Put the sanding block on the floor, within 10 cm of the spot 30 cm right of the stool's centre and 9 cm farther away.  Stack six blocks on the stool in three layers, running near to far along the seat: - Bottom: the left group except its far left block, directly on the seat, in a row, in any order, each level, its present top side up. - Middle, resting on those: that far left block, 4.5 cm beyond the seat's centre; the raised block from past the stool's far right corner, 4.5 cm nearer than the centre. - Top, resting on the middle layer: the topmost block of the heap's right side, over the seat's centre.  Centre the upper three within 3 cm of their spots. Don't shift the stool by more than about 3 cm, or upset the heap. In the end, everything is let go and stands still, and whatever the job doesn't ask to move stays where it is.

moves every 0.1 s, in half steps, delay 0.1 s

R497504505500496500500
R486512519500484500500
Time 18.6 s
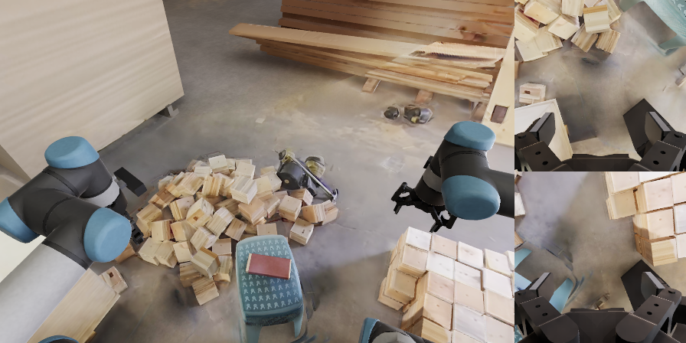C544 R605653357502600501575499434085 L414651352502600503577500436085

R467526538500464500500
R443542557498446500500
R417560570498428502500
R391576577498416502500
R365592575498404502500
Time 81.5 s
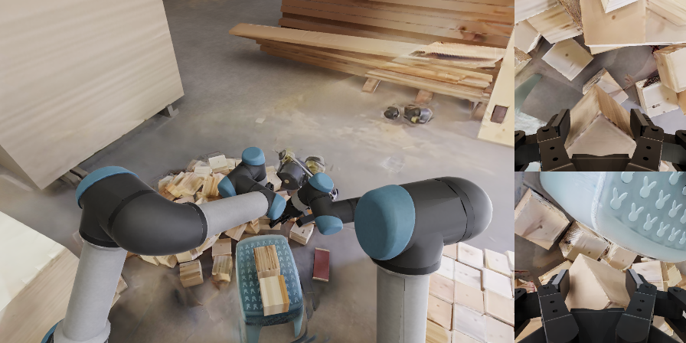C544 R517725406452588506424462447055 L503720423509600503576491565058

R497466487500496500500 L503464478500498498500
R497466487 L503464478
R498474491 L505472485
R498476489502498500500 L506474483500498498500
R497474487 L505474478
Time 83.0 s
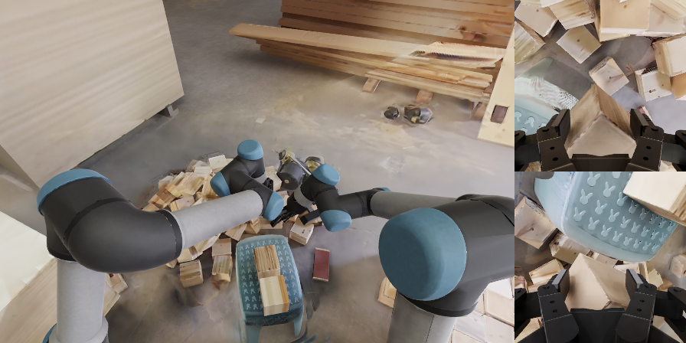C544 R517708396453588504427463443055 L502702412511599504572489569058

R497472477500496498500 L504472470
R497472477 L502472470
R496472479 L504472470500498498500
R496480483 L503478476
R496482483502498500500 L504482474
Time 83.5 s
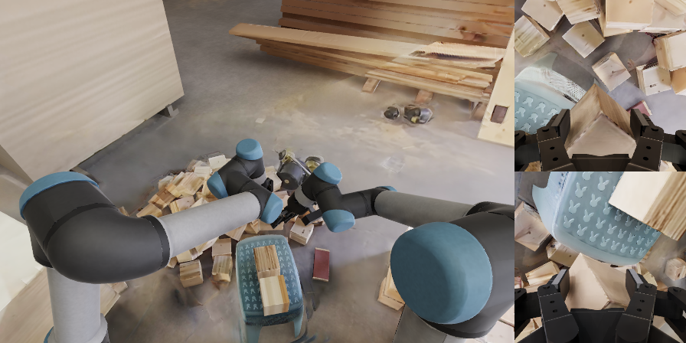C544 R517702391454589503427464442055 L502697407512599505570488570058

R496482479 L504482470
R496478472502496500500 L504478464500498498500
R496478472 L504478464
R496478472502496500500 L502478464
R496478472 L504478464
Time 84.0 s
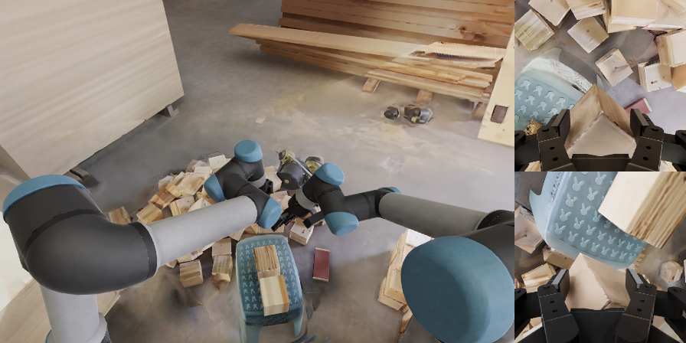C544 R517699386454589502428464440055 L502693402512599506569488571058

R496478472502496498500 L504478464498498498500
R496482481 L504484472
R496486479 L504486470
R495488474502498500500 L503488468
R495486468 L503486460500500498500
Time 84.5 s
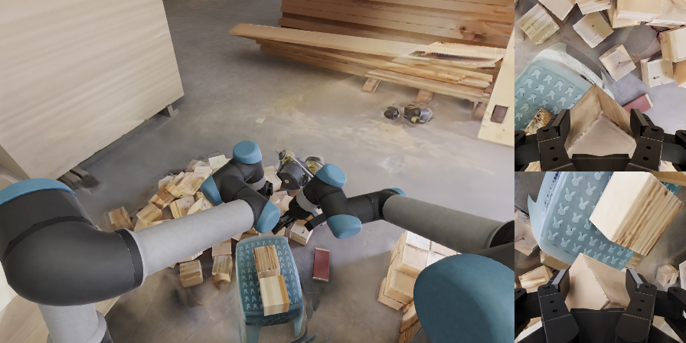C544 R517695381455589502429466439055 L502690396512599506568487572058

R496484471502496500500 L503486460
R496486471 L502486462500498498500
R496486471 L504486462
R496486471502496500500 L503488460498498498500
R497488477 L505490468
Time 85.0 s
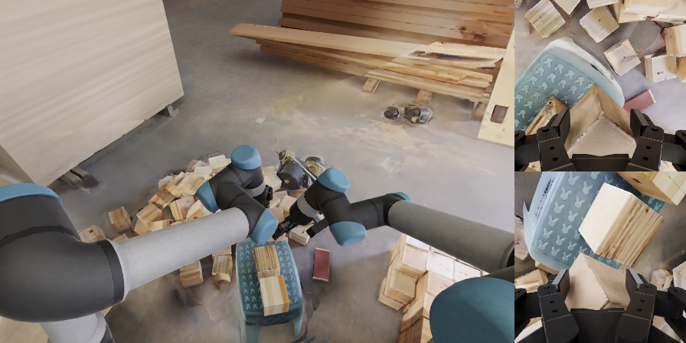C544 R517693374455589501430466438055 L501688389513599506567487573058

R497490477 L505492468
R495492474 L503494466500500498500
R495492468 L503494460
R495494468500498500500 L503494460500498498500
R497494469 L505494460
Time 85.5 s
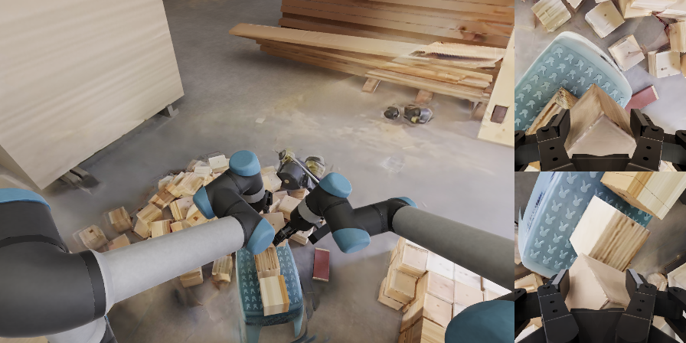C544 R517692368456590501431466436055 L501687383513599507566486574058

R497494469502496500500 L503494460
R497492469 L505494460
R496494479 L504494470498500498500
R494496478 L504498470
R495498476 L503500468500498498500
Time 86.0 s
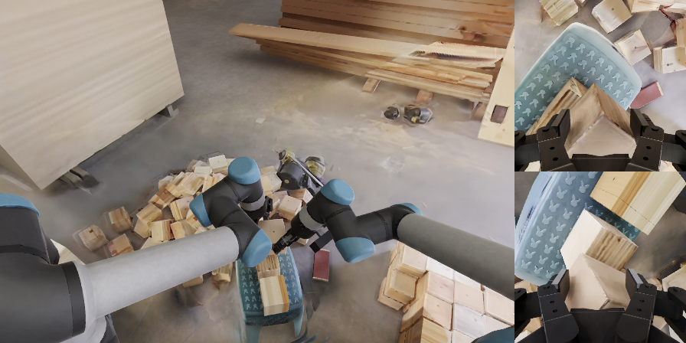C544 R517691361456590500432466435055 L501686376513599507565486575058

R495500468502498500500 L503502460
R497498469 L505500460
R495500468 L505502460
R494498470502498500500 L504500462
R494500470 L502502462498500498500
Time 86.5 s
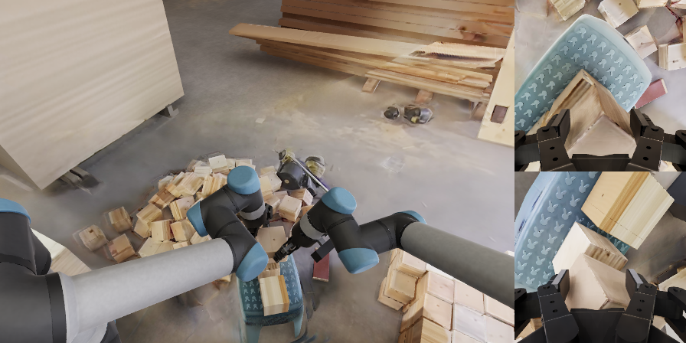C544 R517692354456590500432467435055 L500687369513599507564486576058

R496496479 L504500470
R494500478 L504502470
R495502476 L505504468
R494506470 L502506462
R494504470 L504506462
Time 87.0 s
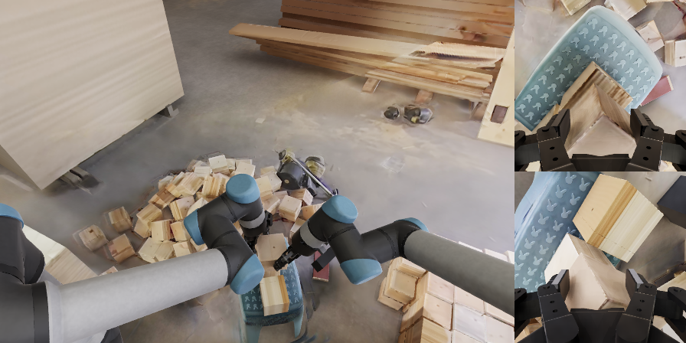C544 R517694348457590499432467434055 L500688363513599507563486576058

R494504470 L504506462
R496504471 L504506462
R496504471 L504506462
R496502481 L504504472
R495506493 L503508484
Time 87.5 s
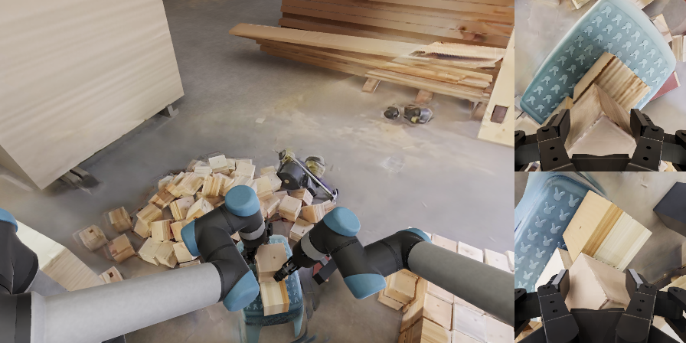C544 R517696341457590499432467434055 L500691356513599507563486576058

R495510503 L503512495
R495510503 L505512495
R495508503 L505510495
R495502503502500500530 L505506495500500498528
R495500503502498500530 L505504495500500498528
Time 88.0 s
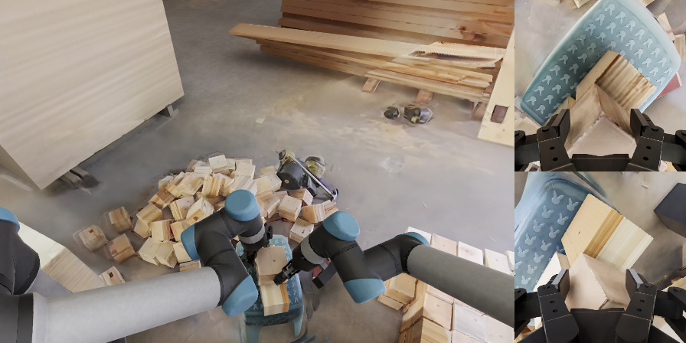C544 R516698340456590500432467434055 L500693355513599507563486576058

R498498502502500500527 L505500495500500498527
R500500500500500500514 L503500497498500500516
R500502500 L500500498500500500505
hold
hold
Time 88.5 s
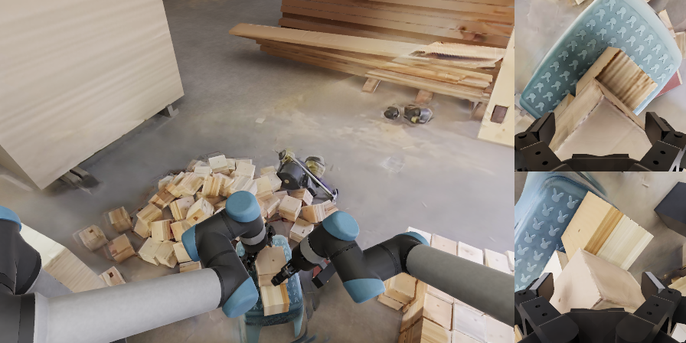C544 R516698341456590500433467434085 L501693354514599507563485576085

hold
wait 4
R500490498 L500488502
R500478498 L500476502
R500466500 L500464502
R500472502 L500472500
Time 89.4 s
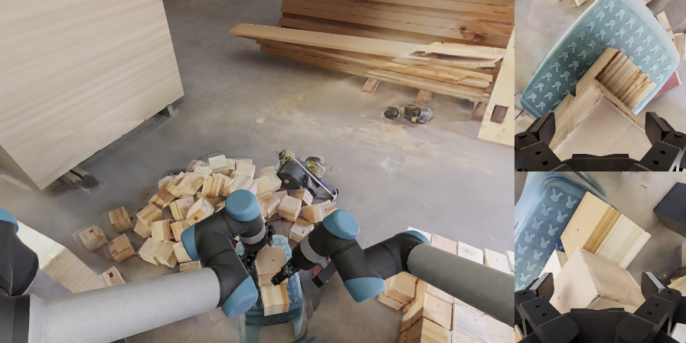C544 R516696341456590500433467434085 L500691354514599507563485576085

R500470502 L500472502
R500470502 L502470502
R500462502 L502462502
R500472502 L502472500
R500482502 L502484500
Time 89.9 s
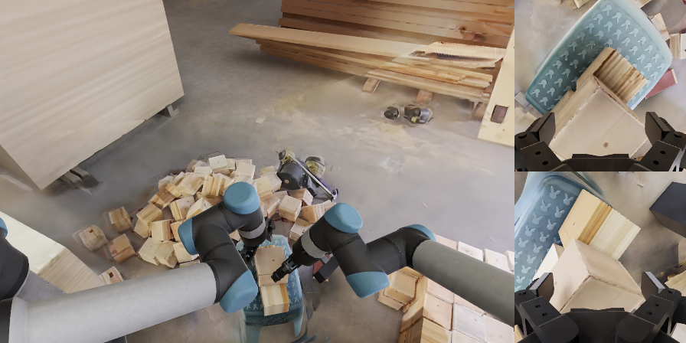C544 R516690341457590499432467434085 L500685354514599507563486576085

R500492502 L502494500
R500494502 L502496500
R500496502
R500496502
R500496502
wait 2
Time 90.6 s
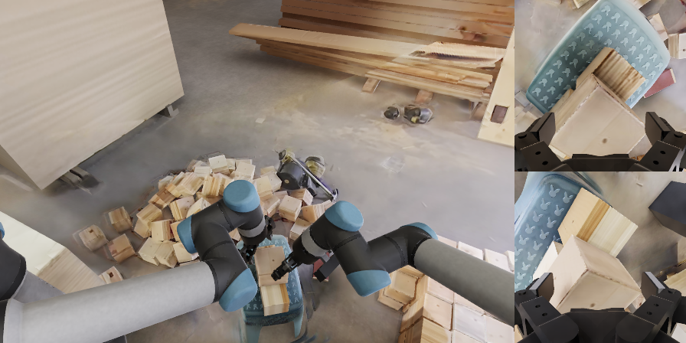C544 R516688341456590500433467434085 L500683354514599508563485576085

hold
R500494510502498500500
R504484538504492499500
R510470576507486497500
R520456615508480493500
R532444644508474493500
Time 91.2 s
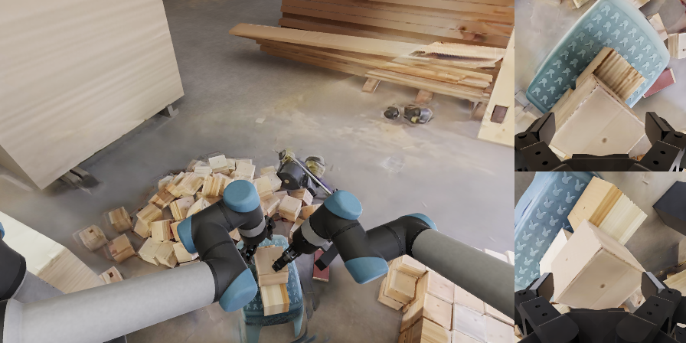C544 R517684349457590500436470429085 L500683354514599508563485576085

R546438664510470492500
R559438670510468494500
R570440669510466494500
R578442658507466495500
R582450641507468497500
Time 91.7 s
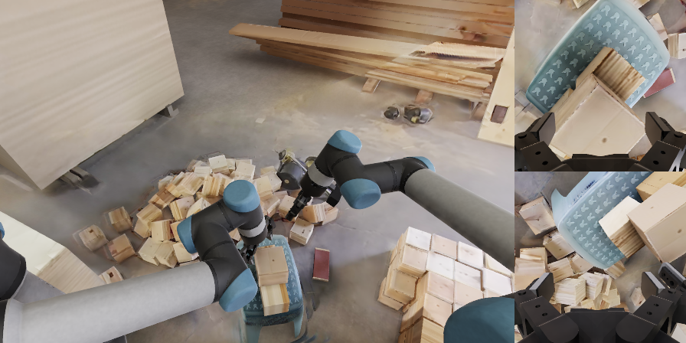C544 R528670385462593497454479414085 L500683354514599508563485576085

R577460617504474499500
R563472587502480498500
R542484554500488498500
R521496525
R509502508
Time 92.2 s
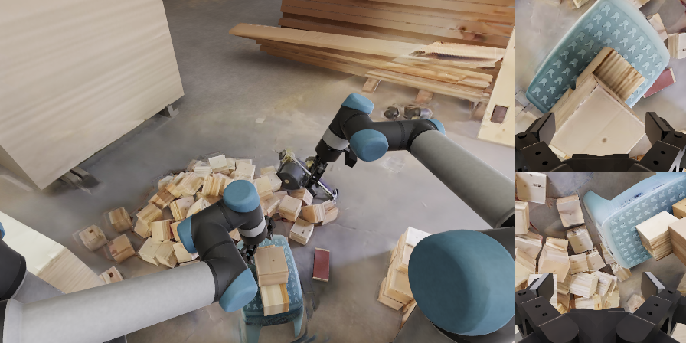C544 R542661406465593494469482407085 L500683354514599508563485576085

R503504503
R502504500
R502504500
R502504500
R502504502
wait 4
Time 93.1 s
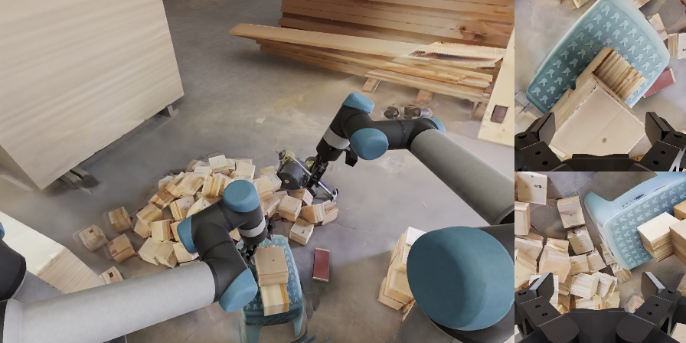C544 R542662407465593494469482407085 L500683354514599508563485576085

L487506512498492500500
L453524539494472499500
L400550573488442497500
L349574592482416498500
L314586595480400498500
L301588580480398498500
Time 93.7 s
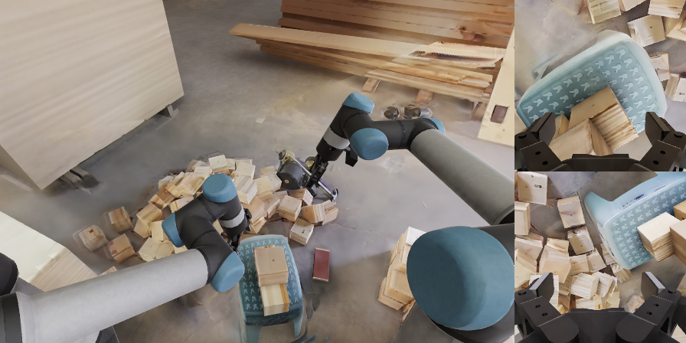C544 R542662407465593494469482407085 L482691367513599506531490595085

L307582559480402496500
L339568535482420496500
L390548517488446497500
L448526503494476499500
L484512497498492500500
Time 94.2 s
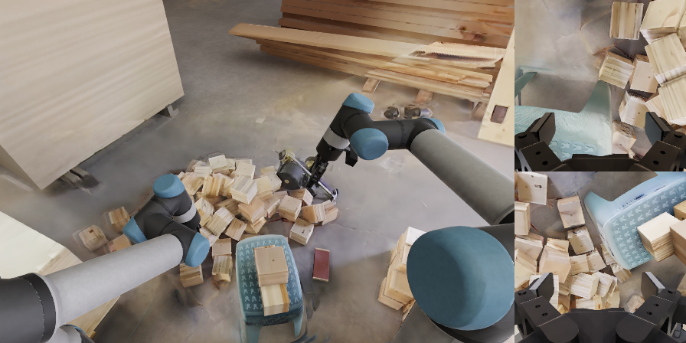C544 R542662407465593494469482407085 L448704378514599503471501596085

L497508495
L495508497
L497506497
L497506497
L498506498
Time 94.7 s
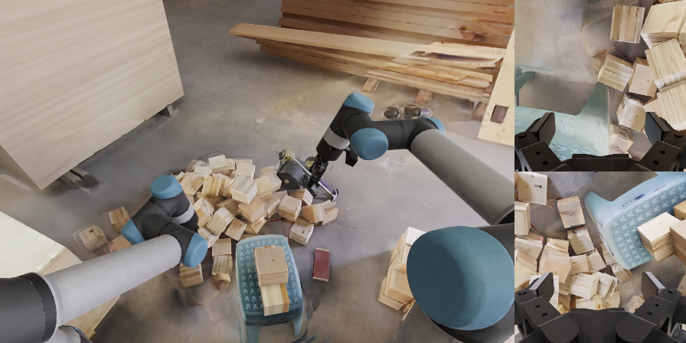C544 R542662407465593494469482407085 L447705378514599503469502595085

L498504498
hold
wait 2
L502504502
L506516511498492500500
L511532523496482499500
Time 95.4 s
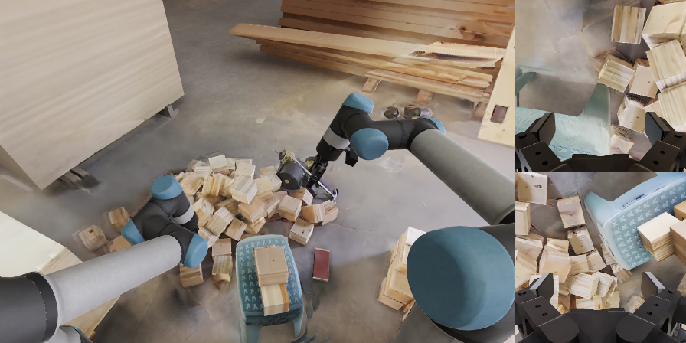C544 R542662407465593494469482407085 L447706378514599502468502595085

L519550535494470499500
L523566544492462498500
L528582549493454496500
L527596553491448496500
L528610551491444496500
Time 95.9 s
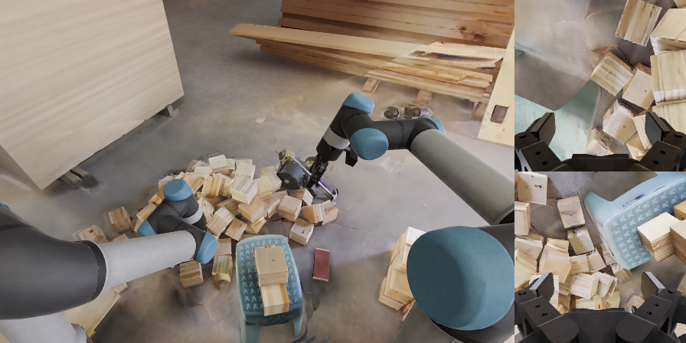C544 R542662407465593494469482407085 L450718384514599501448507585085

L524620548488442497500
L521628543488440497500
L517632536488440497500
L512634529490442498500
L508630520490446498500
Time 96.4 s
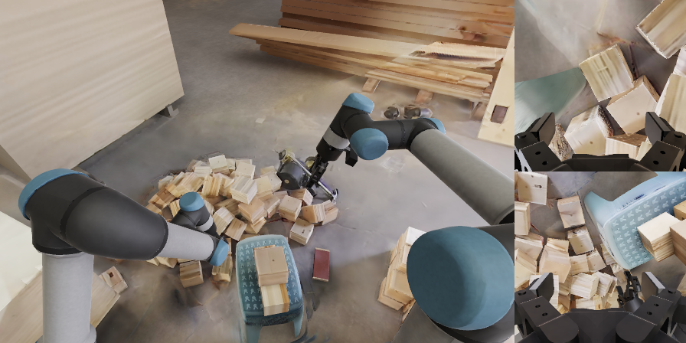C544 R542662407465593494469482407085 L456748395517599499414515549085

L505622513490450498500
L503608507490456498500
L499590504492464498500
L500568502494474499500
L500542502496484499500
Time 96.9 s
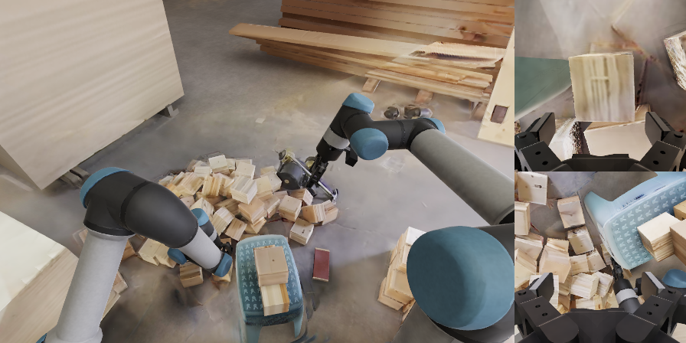C544 R542662407465593494469482407085 L456773396519598498403519515085

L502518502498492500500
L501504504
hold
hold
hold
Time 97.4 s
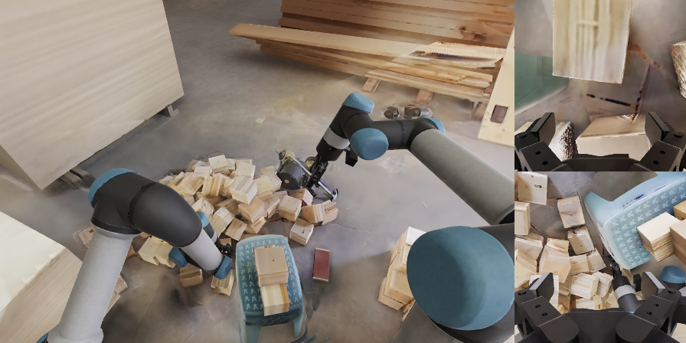C544 R542662407465593494469482407085 L456776396519598497402519509085

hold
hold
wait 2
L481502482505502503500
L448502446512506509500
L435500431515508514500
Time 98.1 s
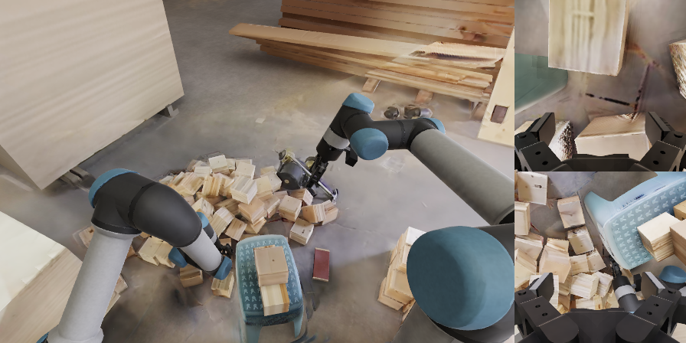C544 R542662407465593494469482407085 L454777395518598499402518510085

L458494456510506508500
L488494489
L502494502
L502494500
L502494500
